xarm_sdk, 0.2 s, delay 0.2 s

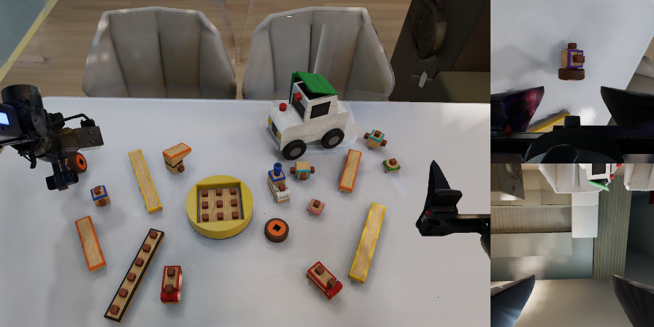R 248 -273 361, 99 -10 -8, 10 99 2, 84. L 582 364 89, 50 3 -86, 84 21 50, 80. Camera 5 27 702, 64 -7 -76, -11 -99 0
right.set_servo_cartesian([248.1, -273.1, 361.0, 167.9, 85.5, 162.2])
right.set_gripper_position(850)
left.set_servo_cartesian([582.2, 363.5, 88.8, 150.0, 4.3, 101.4])
left.set_gripper_position(812)

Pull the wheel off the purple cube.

left.set_servo_cartesian([590.0, 364.0, 69.6, 151.7, 3.1, 100.2])
left.set_gripper_position(806)
